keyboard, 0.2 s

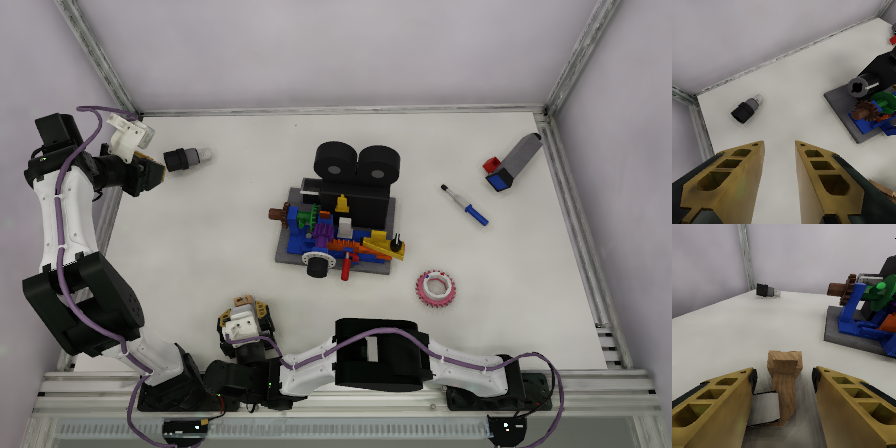R -210 921 318, -25 19 95, 97 -2 26, 53. L -380 732 557, 39 67 63, 85 0 -53, 30. Camera 966, -2 87 49, 100 2 0

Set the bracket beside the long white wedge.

R> f2 w1 x1
